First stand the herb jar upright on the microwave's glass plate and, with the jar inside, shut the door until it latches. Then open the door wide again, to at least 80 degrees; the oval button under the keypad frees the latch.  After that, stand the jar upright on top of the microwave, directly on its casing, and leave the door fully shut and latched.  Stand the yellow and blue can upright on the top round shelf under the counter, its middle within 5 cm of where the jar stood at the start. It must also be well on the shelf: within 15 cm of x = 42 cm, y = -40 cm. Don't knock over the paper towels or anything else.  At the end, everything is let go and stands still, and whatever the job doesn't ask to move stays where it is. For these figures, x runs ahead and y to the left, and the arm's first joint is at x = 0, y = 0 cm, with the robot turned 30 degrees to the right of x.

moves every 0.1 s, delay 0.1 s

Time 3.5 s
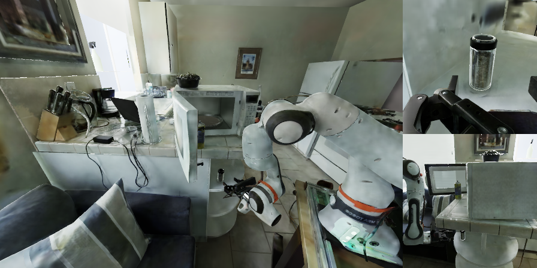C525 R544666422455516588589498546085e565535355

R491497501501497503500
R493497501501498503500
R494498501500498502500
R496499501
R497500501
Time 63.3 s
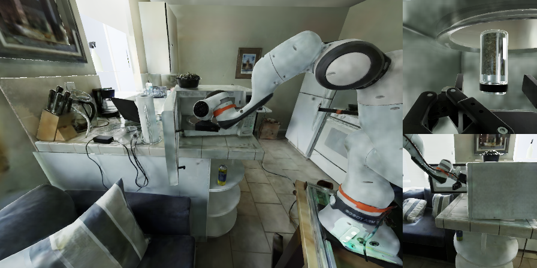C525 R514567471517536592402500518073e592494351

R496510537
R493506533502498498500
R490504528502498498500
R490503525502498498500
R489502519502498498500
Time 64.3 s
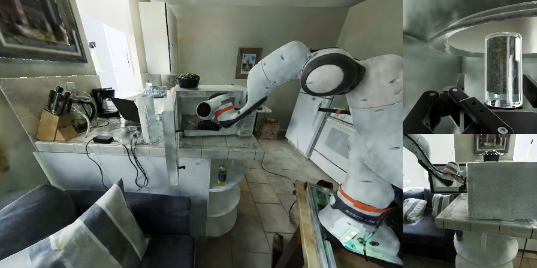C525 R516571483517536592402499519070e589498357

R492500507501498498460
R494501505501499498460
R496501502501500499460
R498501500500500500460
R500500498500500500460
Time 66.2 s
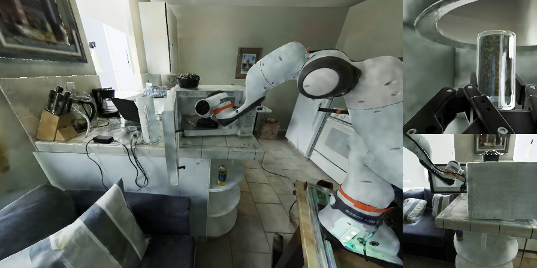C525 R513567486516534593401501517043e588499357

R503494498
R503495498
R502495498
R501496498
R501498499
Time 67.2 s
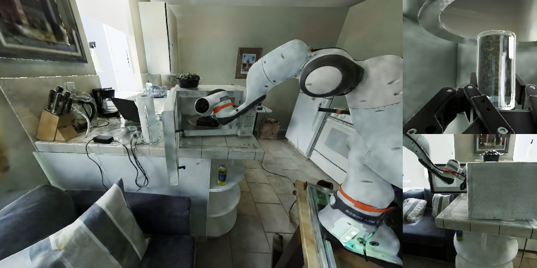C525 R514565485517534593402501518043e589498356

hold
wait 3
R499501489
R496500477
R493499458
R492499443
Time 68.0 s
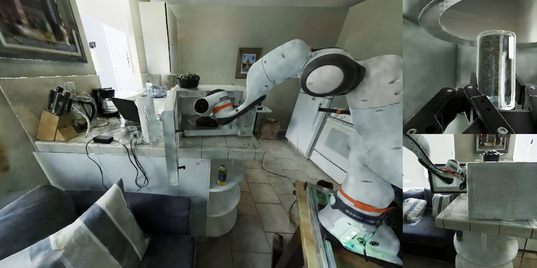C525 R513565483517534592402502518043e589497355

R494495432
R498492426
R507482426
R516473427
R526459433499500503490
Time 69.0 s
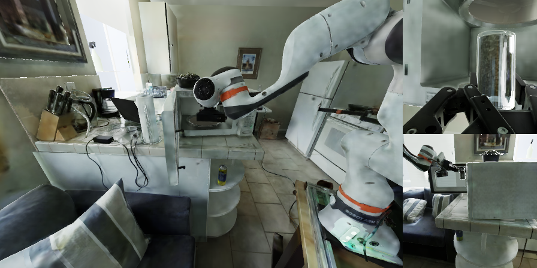C525 R517538440517533593402501518043e612481340

R521423504
R517423510
R513431529
R511440547
R510461565
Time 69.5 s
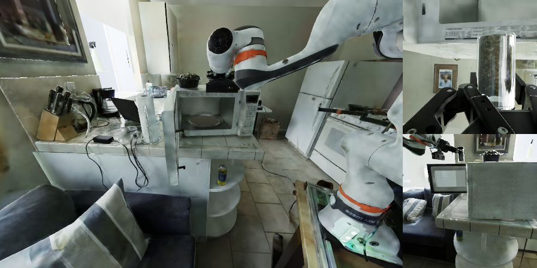C525 R526507443517535592402501517043e627477340

R506479576
R500499574
R495512569
R490520557
R488524549
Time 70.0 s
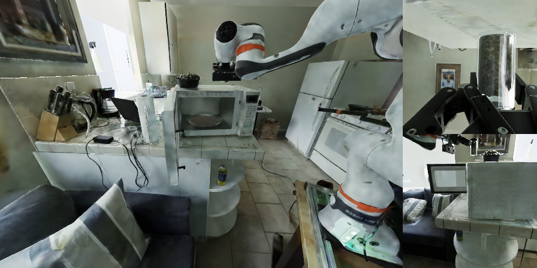C525 R534501466518536592402501519043e625477343

R487523537
R487521528
R487517520502498502490
R487514516502498503490
R488508512502498503490
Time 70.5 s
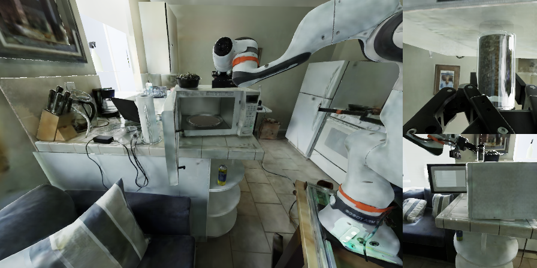C525 R534510476519536591402504518043e619479346

R489505511503499503490
R490503510503499504490
R490502509503499504490
R490502509503499503490
R490501509503498503490
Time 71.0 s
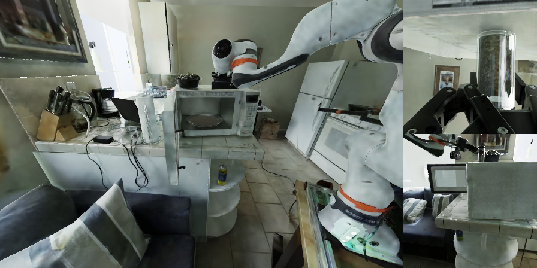C525 R534511476518536591402503518043e618479347

R491501508502499502490
R493499506
R495499504
R497499501
R498499500
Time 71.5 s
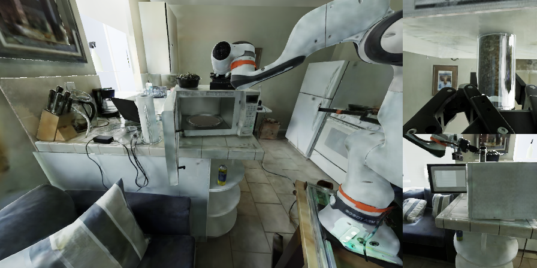C525 R531512479517535592402501517043e616480347

hold
R501499498
R501499499
R502499499
R502499499
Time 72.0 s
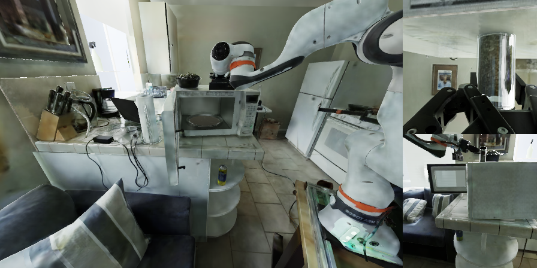C525 R531512479517535592402501517043e616480347

R502499499
R501499499
R501499499
R501499499
R501499499
R501499499
R501499499
R501499499
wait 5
R501501499500500500540
R501501499500500500540
R501501499500500500540
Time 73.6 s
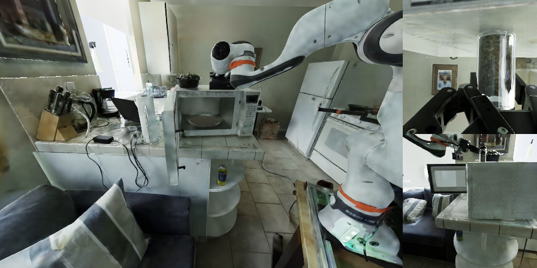C525 R531511479516534592401501517047e616480347

R501502499500500500534
R501503499500500500525
R501504499500500500516
R501504499499500500507
R501503499
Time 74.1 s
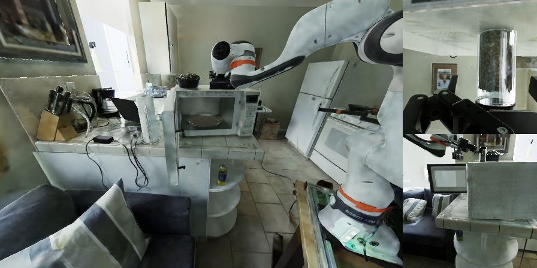C525 R531511479516534593401501517085e616480347

R501502499
hold
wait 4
R497499487
R495498475
R490495455499499499500
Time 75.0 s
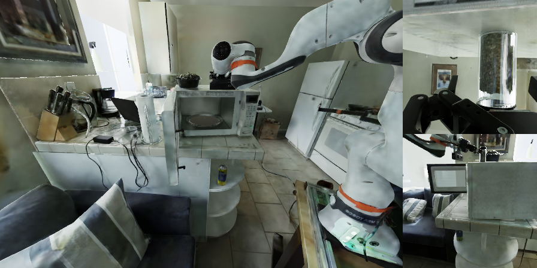C525 R531511477516535592401501517085e617480347

R487493440
R474494436495493494470
R463496437491487490470
R455500445487481485460
R450503452484478482460
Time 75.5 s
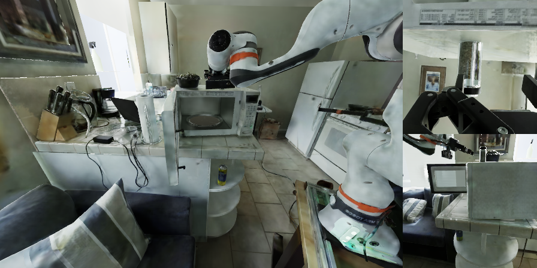C525 R520509456509539592400507507068e621478342

R447501450483474482460
R442497447482471484466
R440493440483470484471
R440491436483469485481
R440491432484469484485
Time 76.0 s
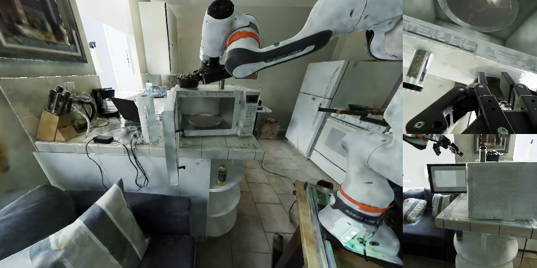C525 R501511432490559580408524470018e621478340

R439492432485469483495
R439495432486469483491
R440498432487469482500
R442502432487469483493
R445503432487468485500
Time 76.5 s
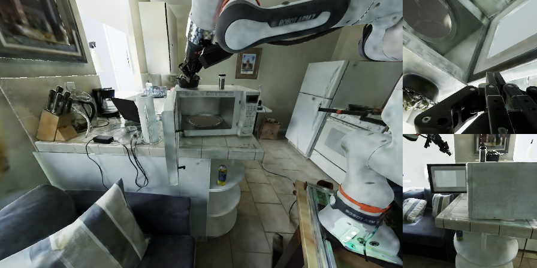C525 R482509403473577559434529431004e616479338

R449506434486468487500
R454507436486468488500
R459509439485468489500
R462511441484467490500
R465512446483468490499
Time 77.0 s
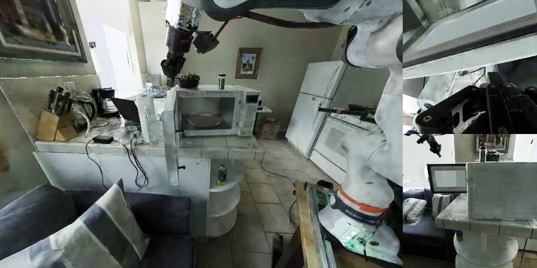C525 R468511374467590530472521406002e604484336

R467512449484469489499
R468520456486471490499
R467528461487474491499
R471539476491482494499
R475545490494489497499
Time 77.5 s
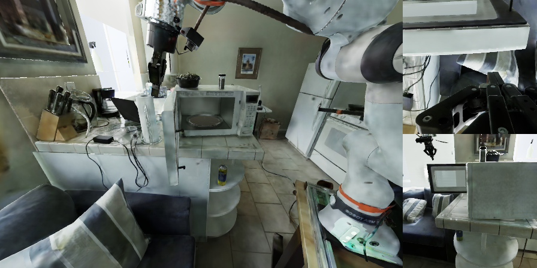C525 R461518353475597503509505401002e592491338

R486543500496494499499
R493537504497498501499
R504527505497501502499
R514519505497502502499
R524510505497504502499
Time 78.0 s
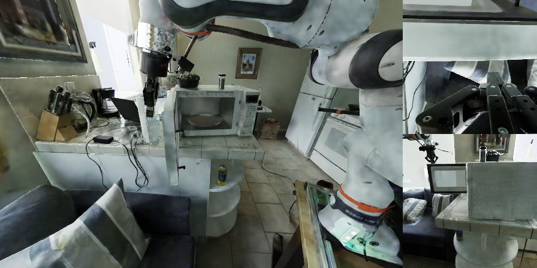C525 R457533351478597499514503401002e589493338

R530505505497505502499
R536503506497508502499
R540503507498510502499
R549504511498514502499
R557505515498518503499
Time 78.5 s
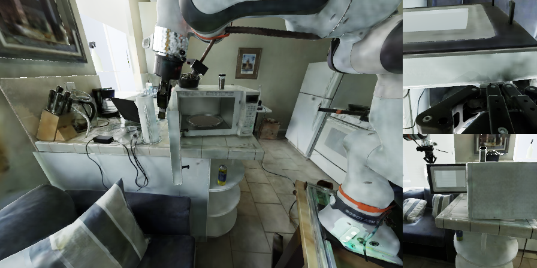C525 R467534352477597500508502400002e602485337

R570505522499524503499
R580505528500529504499
R587504535501532504499
R589505539502533504499
R588505546502533504499
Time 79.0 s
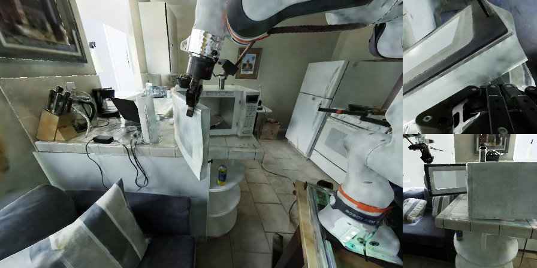C525 R491533359476597506478500402002e625477335

R584505550502534504499
R577504556502534504499
R572504560503534504499
R565503565503534504499
R560503569503534504499
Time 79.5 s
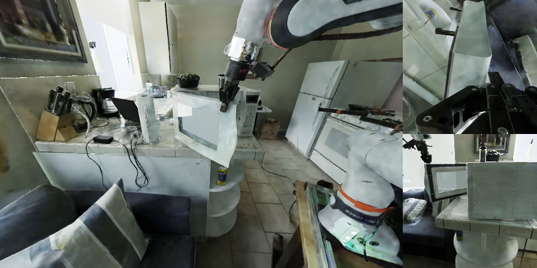C525 R521534377479596517440501420001e649476330

R553502573503533504499
R548501576504533503499
R539500576504531503499
R533499575504530503499
R524499571503528502499
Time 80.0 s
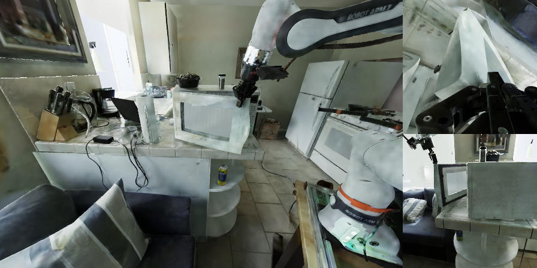C525 R542535402486595527414501450001e656477327

R517499568503526502499
R509498564503522501499
R504497562503519501499
R500496559503516500498
R498496557503513500499
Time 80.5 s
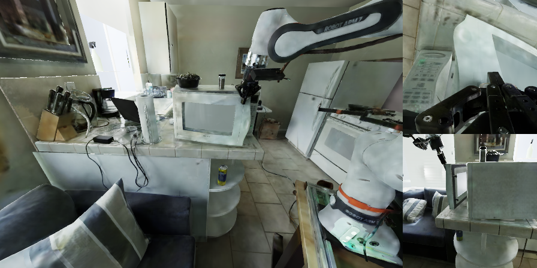C525 R551536422492595531403500475001e652476328

R496496553503510500499
R495496551502508500499
R494496548502506500499
R493496546502505500499
R493496543502503500499
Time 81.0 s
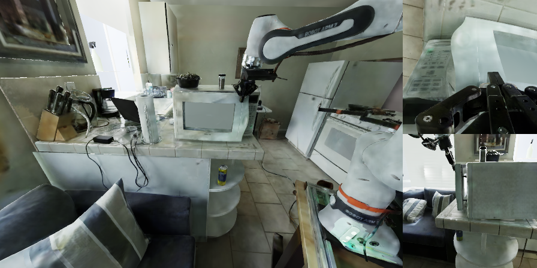C525 R553536434496595532401500485001e646475333

R493497542
R493497541
R493497541
R493497541
R493497542
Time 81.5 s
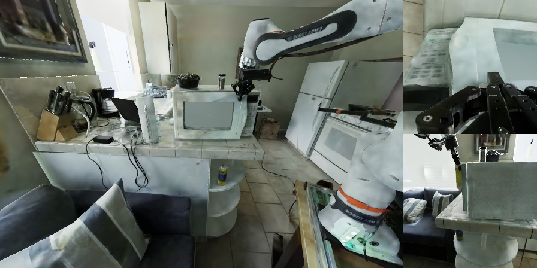C525 R552536443497594533401501487001e641475337

R494497546
R494497549
R494497545
R494497540
R494497535
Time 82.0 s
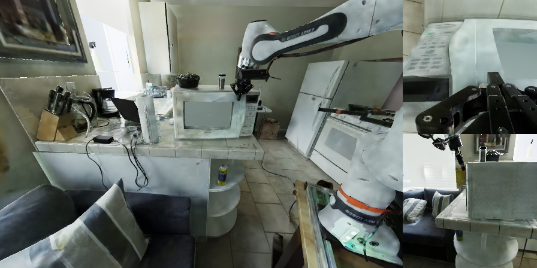C525 R552536448497595532401501487001e638475339

R495497531
R495496531
R495496531
R495496531
R495496531
R496496520
R498496510
R500495492503500501514
R503495474503500501513
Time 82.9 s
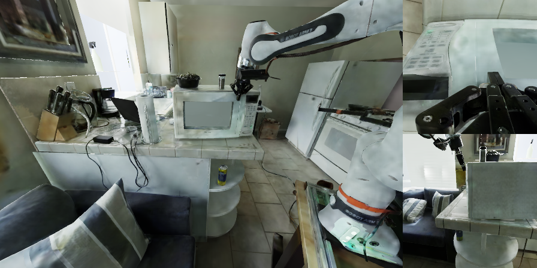C525 R552536448497595532401501487002e638475339

R510489455504500501540
R518483442504501501536
R522480441504501501540
R525481444504502500540
R522486457503502500540
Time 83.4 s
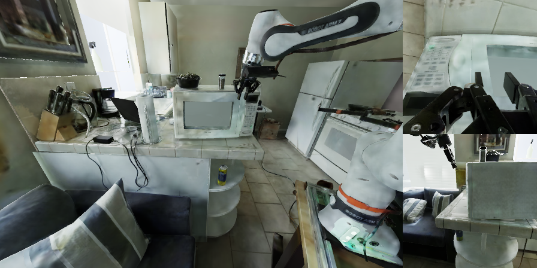C525 R554531431495594535401500485037e648476330

R518491469503502499540
R513496485502502499534
R508499495501502499525
R505500502501503499516
R502500504501503499507
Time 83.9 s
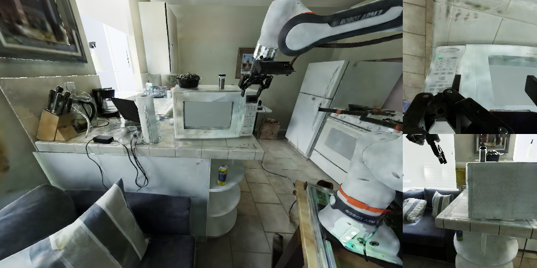C525 R558528420494593537401499485082e658477323

R501500505
R501499505
R500499504
R500499503
R499499503
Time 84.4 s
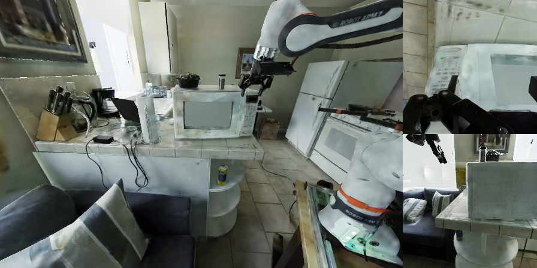C525 R559528421495593538401500487086e658478322

R499499502
R499499502
R499498502
R499498501
R499498501
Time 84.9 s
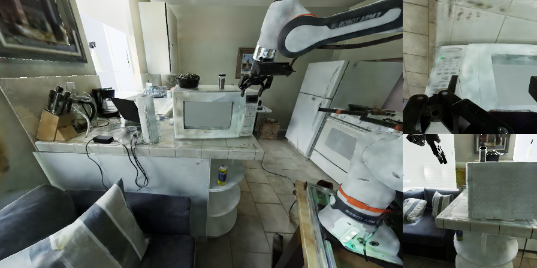C525 R559529421496593538401500487086e657477323

R499498501
hold
hold
hold
hold
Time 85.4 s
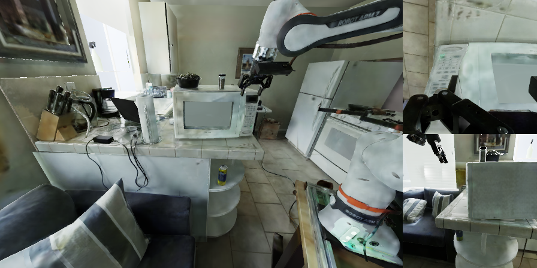C525 R559528421496593538401500488086e657477323

hold
hold
hold
hold
hold
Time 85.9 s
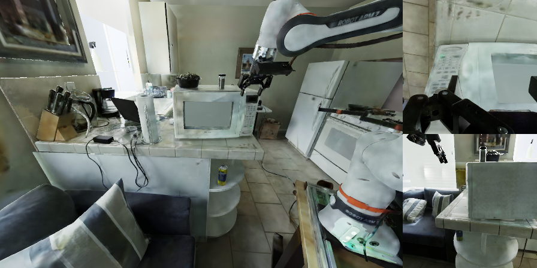C525 R559528421496593538401501488086e657477323

hold
hold
hold
hold
hold
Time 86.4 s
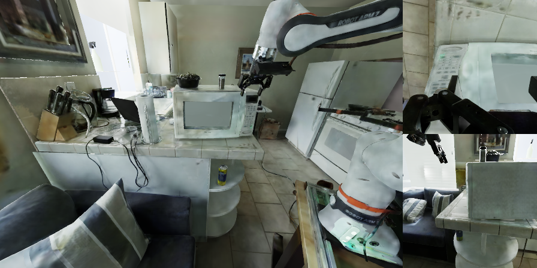C525 R559528421496593538401501488086e657477323

done
